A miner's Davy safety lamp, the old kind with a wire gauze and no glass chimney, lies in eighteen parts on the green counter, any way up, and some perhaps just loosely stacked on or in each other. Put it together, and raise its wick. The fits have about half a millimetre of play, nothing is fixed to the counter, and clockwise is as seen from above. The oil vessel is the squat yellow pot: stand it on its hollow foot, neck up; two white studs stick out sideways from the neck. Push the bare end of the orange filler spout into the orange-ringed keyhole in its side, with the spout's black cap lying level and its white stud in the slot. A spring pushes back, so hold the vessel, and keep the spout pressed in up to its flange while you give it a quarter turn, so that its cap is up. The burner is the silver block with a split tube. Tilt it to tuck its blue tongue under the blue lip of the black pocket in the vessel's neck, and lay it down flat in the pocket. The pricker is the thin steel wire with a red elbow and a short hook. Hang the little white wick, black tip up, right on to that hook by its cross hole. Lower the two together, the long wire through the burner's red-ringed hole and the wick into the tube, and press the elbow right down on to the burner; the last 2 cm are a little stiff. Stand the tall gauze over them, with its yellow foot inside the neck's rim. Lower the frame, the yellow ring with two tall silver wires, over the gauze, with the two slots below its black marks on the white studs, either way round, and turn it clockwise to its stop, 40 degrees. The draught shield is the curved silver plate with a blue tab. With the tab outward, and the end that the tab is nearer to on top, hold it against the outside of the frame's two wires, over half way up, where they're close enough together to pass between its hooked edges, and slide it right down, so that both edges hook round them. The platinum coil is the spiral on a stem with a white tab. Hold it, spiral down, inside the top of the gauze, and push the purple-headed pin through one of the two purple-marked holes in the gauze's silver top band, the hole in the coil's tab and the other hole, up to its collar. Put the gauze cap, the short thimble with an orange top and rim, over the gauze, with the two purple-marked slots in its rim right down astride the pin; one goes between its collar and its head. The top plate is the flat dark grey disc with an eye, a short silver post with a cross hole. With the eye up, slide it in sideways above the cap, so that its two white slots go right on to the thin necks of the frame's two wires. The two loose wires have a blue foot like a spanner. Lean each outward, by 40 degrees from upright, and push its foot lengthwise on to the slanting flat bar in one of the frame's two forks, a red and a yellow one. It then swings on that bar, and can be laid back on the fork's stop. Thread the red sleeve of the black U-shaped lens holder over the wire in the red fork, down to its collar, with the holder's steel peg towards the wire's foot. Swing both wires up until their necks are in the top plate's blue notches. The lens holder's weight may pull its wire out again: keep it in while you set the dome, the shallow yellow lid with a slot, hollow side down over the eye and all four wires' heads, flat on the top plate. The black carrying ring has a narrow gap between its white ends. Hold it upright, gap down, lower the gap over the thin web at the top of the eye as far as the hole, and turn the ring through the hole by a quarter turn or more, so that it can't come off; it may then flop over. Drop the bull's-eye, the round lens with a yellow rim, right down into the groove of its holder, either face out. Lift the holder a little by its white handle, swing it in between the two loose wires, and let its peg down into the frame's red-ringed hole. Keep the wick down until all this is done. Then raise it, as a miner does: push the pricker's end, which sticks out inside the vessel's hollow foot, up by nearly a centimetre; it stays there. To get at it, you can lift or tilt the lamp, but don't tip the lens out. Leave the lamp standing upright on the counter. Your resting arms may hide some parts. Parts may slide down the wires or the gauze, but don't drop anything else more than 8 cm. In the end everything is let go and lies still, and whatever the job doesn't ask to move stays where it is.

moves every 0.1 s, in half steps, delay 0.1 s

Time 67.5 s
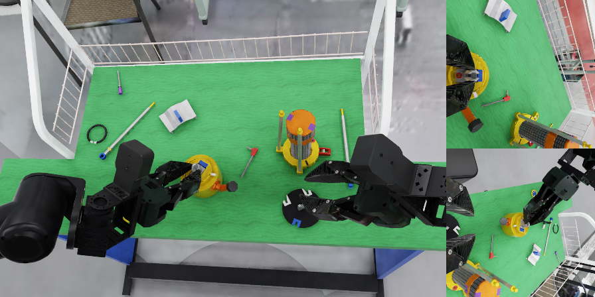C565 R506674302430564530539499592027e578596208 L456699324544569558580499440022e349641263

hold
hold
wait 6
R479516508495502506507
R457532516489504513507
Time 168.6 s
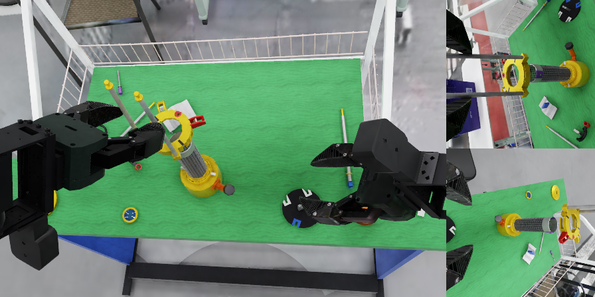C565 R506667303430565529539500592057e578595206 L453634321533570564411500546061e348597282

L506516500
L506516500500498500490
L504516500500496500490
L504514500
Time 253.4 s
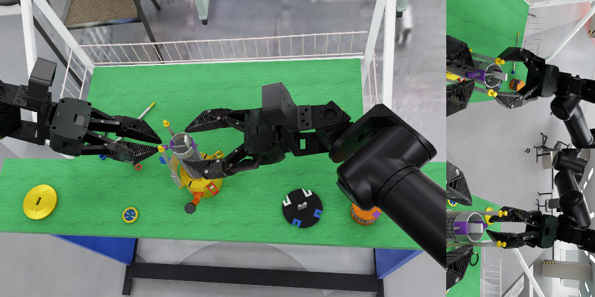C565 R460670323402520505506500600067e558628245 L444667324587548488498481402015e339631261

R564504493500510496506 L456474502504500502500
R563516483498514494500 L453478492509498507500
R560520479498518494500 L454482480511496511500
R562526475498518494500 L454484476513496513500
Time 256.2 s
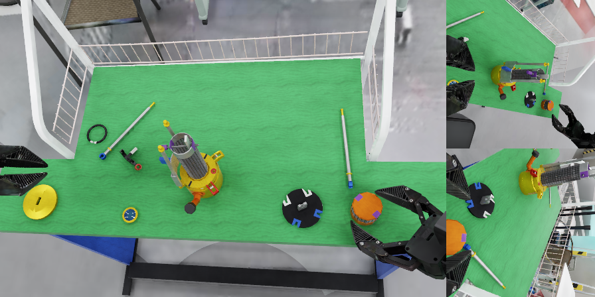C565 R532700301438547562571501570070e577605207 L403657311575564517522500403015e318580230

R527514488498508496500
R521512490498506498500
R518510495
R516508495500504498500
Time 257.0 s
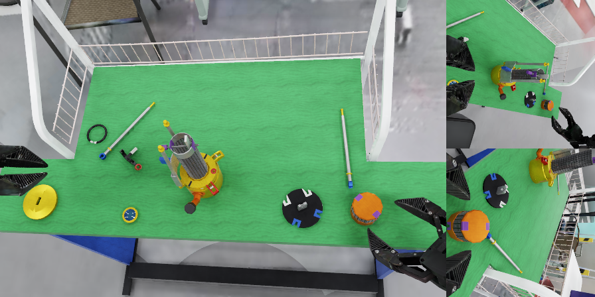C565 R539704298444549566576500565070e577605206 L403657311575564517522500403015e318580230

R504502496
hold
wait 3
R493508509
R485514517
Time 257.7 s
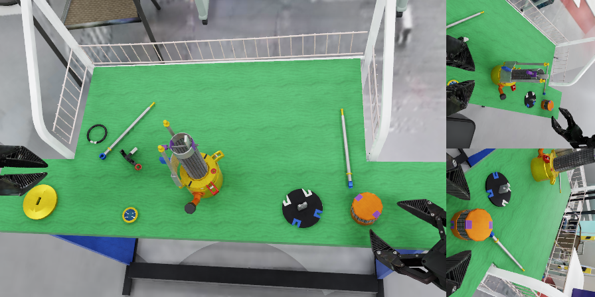C565 R538705298444550566577501564070e577605206 L403657311575564517522500403015e318580230

R482514520
R490506519
R493506517
R493504517
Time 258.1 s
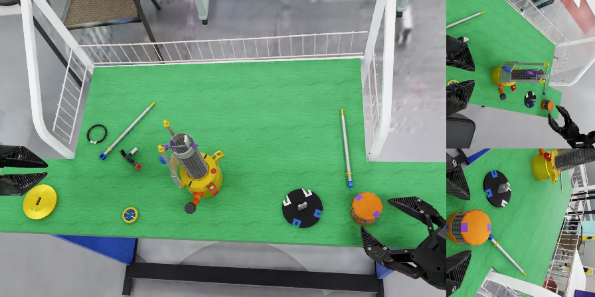C565 R536707300444550566577501564070e577608208 L403657311575564517522500403015e318580230

R493504515
R493504515
R493506515
R495502512
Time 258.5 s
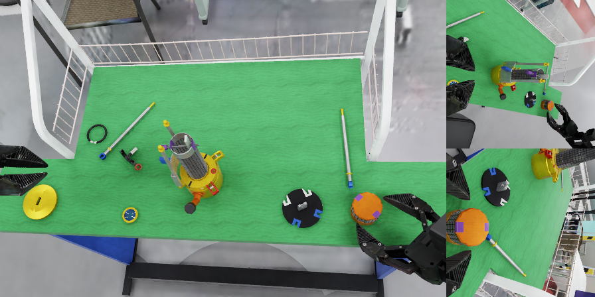C565 R534709302444550566577501564070e577610208 L403657311575564517522500403015e318580230

R499498508
R502498506
R502498504
R500498504
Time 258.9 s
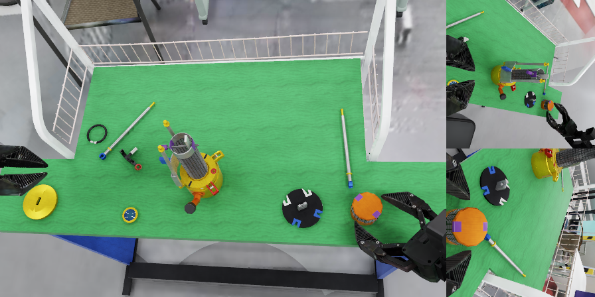C565 R534709303444550566577501564070e576610209 L403657311575564517522500403015e318580230

R500496504
R500496504
R500498504
R500498504
R500496504
R498496504
R498498504
R500496504
R500496504
R500498504
R500498504
R500496504
R500496504
R500498504
R500496504
R500496504
R500498504
R500496504
R500496504
R498496504
R498496504
R500498504
R502498504502500500460
R500498504502500500460
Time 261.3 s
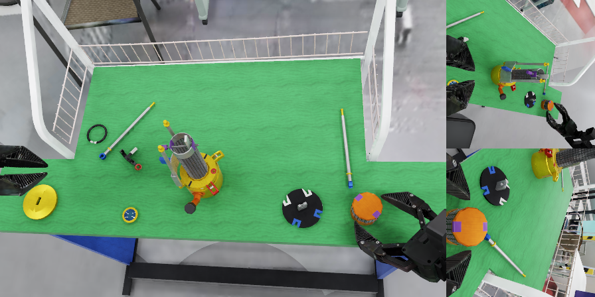C565 R534709303444550567577500564065e576610209 L403657311575564517522500403015e318580230

R498498504500498500460
R500498502500498500460
R500498502500500500460
R500500502500500500460
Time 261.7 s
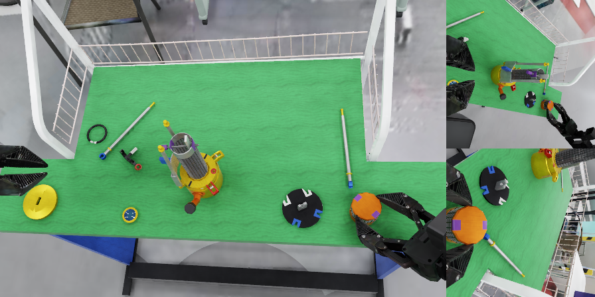C565 R534709303444550566577501564053e576610209 L403657311575564517522500403015e318580230

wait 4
R500484502
R500468502
R500452504
R498448504
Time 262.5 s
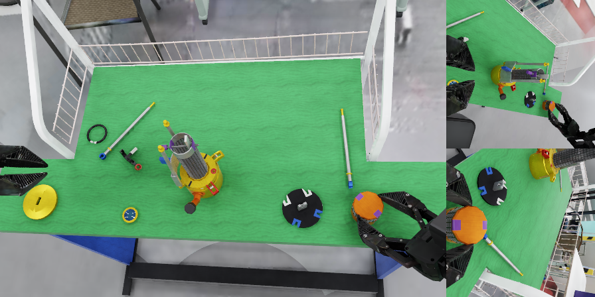C565 R535704303444550566577501564053e577607208 L403657311575564517522500403015e318580230

R496466502
R496486502
R496496502
hold
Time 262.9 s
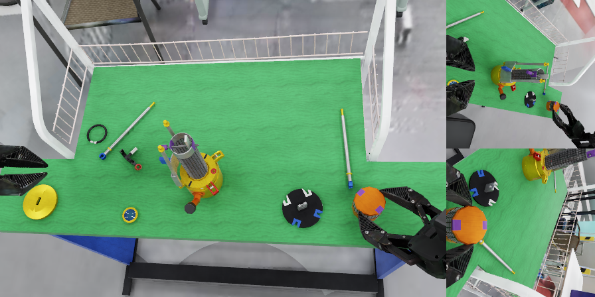C565 R535701303444550566577501564053e578603207 L403657311575564517522500403015e318580230

R498496502
R498496502
R498496502
R500496502
R498496502
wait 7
R477482514498490500490
R454466526496480500490
R431444540496472500490
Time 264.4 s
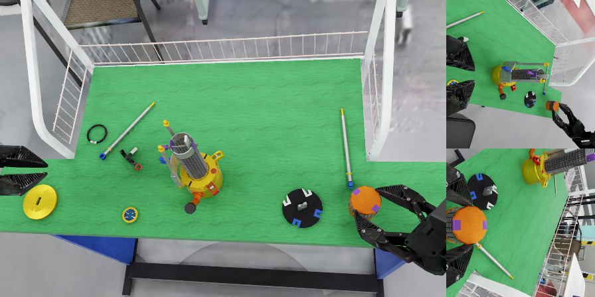C565 R530697305440551561572502570053e578603208 L403657311575564517522500403015e318580230

R419438541494466500490
R413428543494464504490
R415428541494464504490
R417426537496464502490
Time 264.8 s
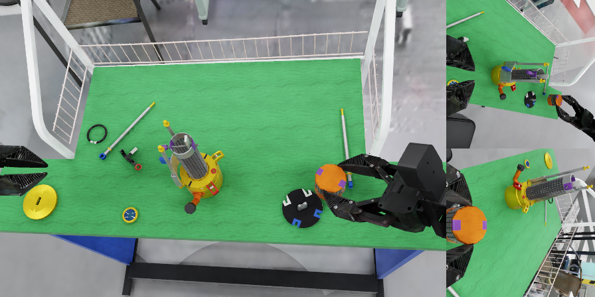C565 R511683313424553537548509587053e576606216 L403657311575564517522500403015e318580230

R417424535498466504490
R416426529498468504490
R418428527500468504490
R418426523502468504490
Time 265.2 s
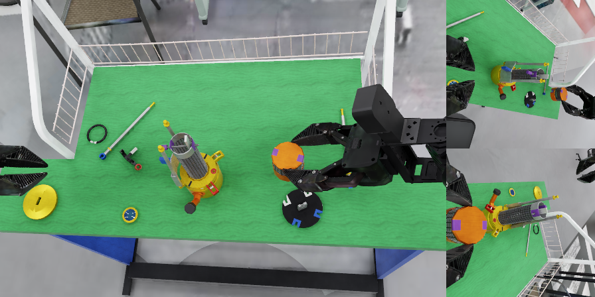C565 R495670317416552518528511595053e574612226 L403657311575564517522500403015e318580230

R417428521504470504490e469532567
R415432517506474503490e467530563
R411432513508478503490
R422448508510482501490
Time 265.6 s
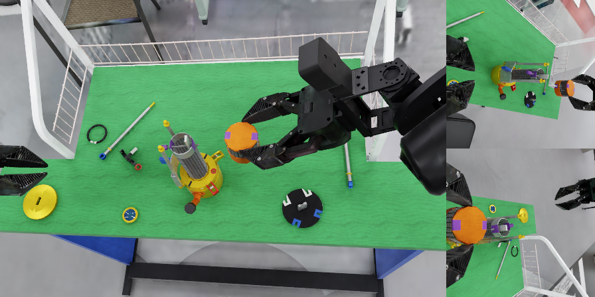C565 R477656321413550503509508599053e568616239 L403657311575564517522500403015e318580230

R430458506510486501490
R440472503508490499490
R458482501506492500490
R466496503
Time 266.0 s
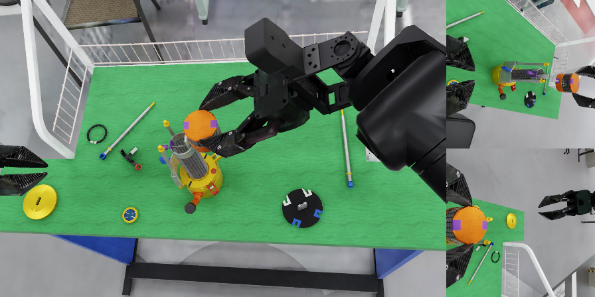C565 R465649322413549500500501600053e563617246 L403657311575564517522500403015e318580230

R466502505502498500490
R466502503
R472502502
R476504500500498500490
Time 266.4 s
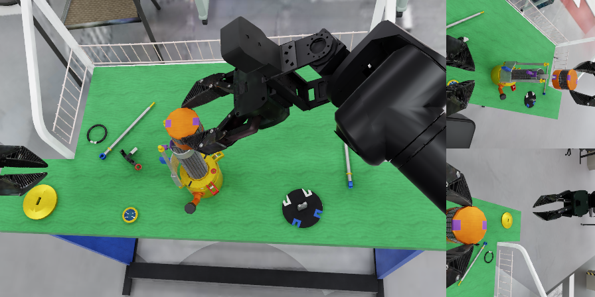C565 R458649323413549499499500600053e561618250 L403657311575564517522500403015e318580230

R482504500
R486504501
R486502503502500498490
R484504503
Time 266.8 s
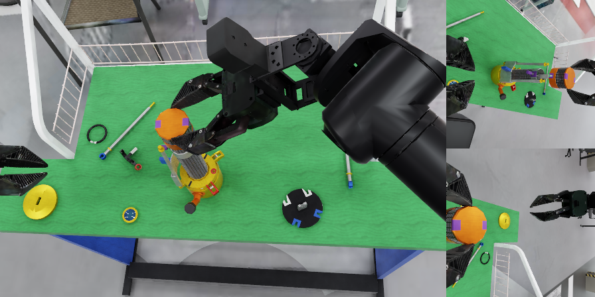C565 R456649323413549500499499600053e559619252 L403657311575564517522500403015e318580230

R484502501e489512507
R490504499
R496502496
hold
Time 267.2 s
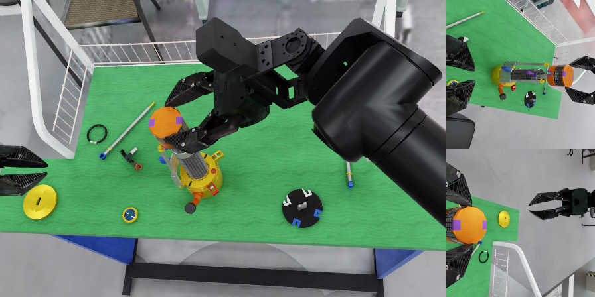C565 R454648323413549500499498600053e558620253 L403657311575564517522500403015e318580230

hold
hold
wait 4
R502504502
R504506502500500498490
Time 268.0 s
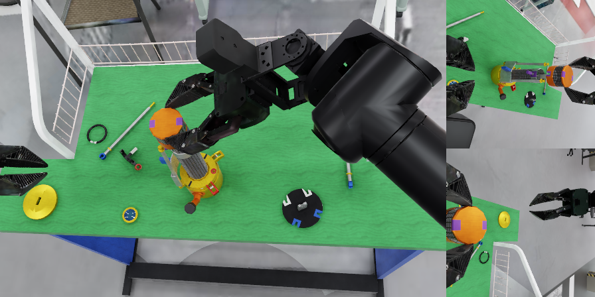C565 R454649323413550499499499600053e558620252 L403657311575564517522500403015e318580230

R506508501
R506512501500502496490
R504514502
R502516500
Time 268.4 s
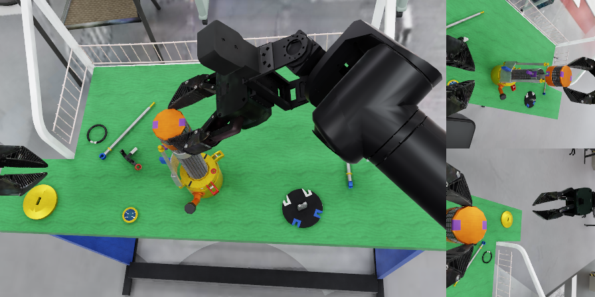C565 R455651323414551500499499600053e558620252 L403657311575564517522500403015e318580230

R500514500
R500516502
R502516504
R500512502
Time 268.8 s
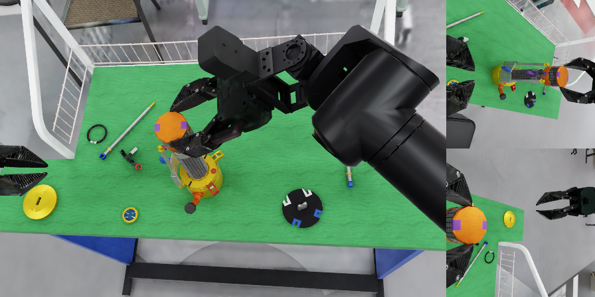C565 R455654323414551500499499600053e558621252 L403657311575564517522500403015e318580230

R500508500
hold
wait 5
R498510502502502500490
R494518500
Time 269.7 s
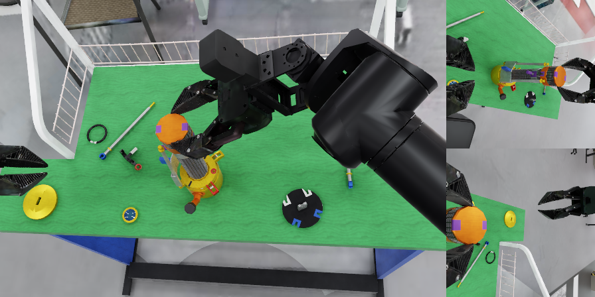C565 R455655324414551501500498600053e558622252 L403657311575564517522500403015e318580230

R496526496
R496524498
R498520498
R498510498
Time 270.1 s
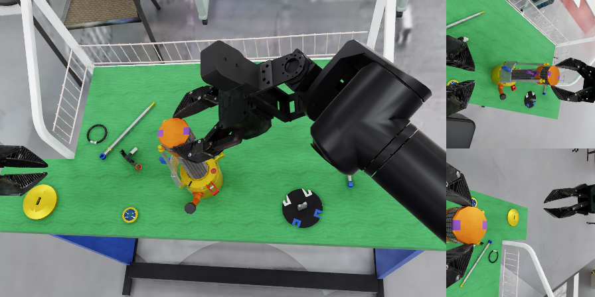C565 R454660324414552501500498600053e557623251 L403657311575564517522500403015e318580230

R500506500
R500504500
R500504498500496500490
hold
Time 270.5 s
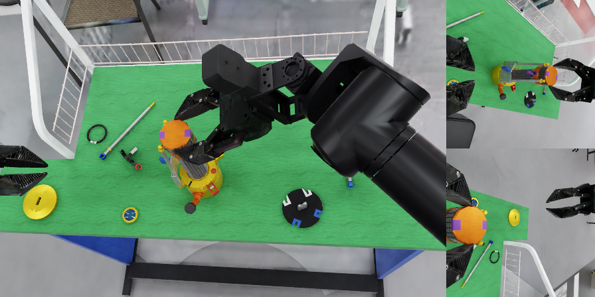C565 R454661323414552500499498600053e557624251 L403657311575564517522500403015e318580230

hold
R500498500500502502490
R500498500500506502490
R500500500500508500490
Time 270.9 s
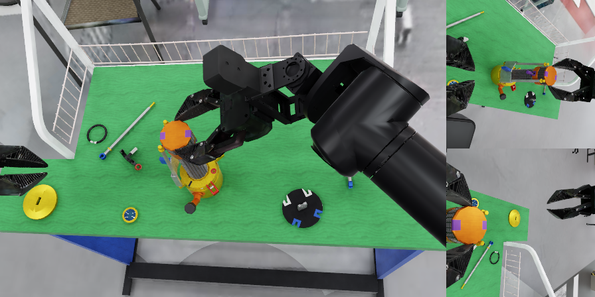C565 R454661324414551503502498600053e557624250 L403657311575564517522500403015e318580230

R500498500500508500490
R500498498500500500490
R500500498500492500490
R500500502500492500490
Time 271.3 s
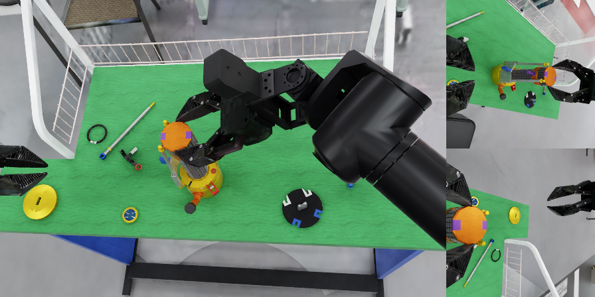C565 R454661323414551502501498600053e558624250 L403657311575564517522500403015e318580230

R500500502500492500490
R500500500500498500490
R500500502500504500490
R500500500500506500490
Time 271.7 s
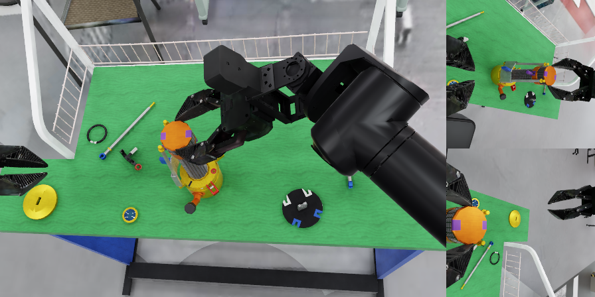C565 R454662324414551501500498600053e557624251 L403657311575564517522500403015e318580230

R500500500500508500490
R500502498
hold
R500504500500498500490
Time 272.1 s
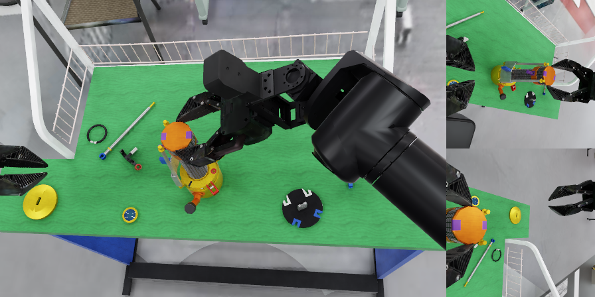C565 R454662324414552504503498600053e558625250 L403657311575564517522500403015e318580230

R500504500500496500490
R500508500
R500510500
R500506498
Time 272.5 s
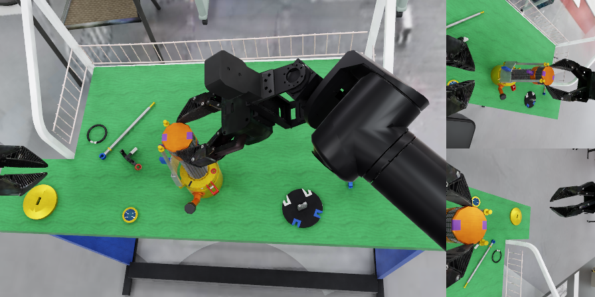C565 R454663324414551503501497600053e557625250 L403657311575564517522500403015e318580230

R500504498
hold
hold
hold
R500502498498500500514
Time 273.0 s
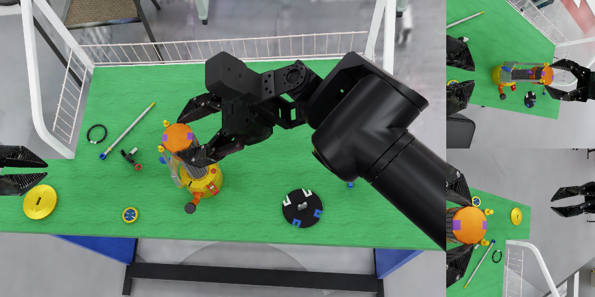C565 R454664324414551502501497600053e557625250 L403657311575564517522500403015e318580230

R500502498500500500510
R500502500500500500508
hold
hold
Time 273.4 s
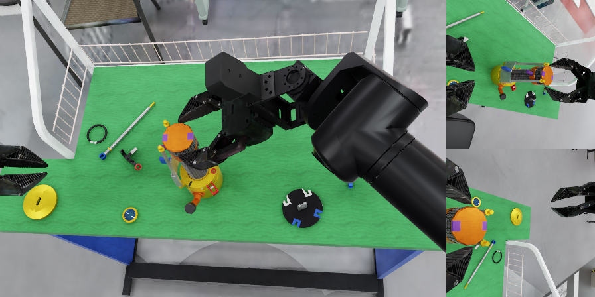C565 R454664324414551502501498600061e558625250 L403657311575564517522500403015e318580230

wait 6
R518488499
R538478499
R546476502502500496500
R540480501501498494500
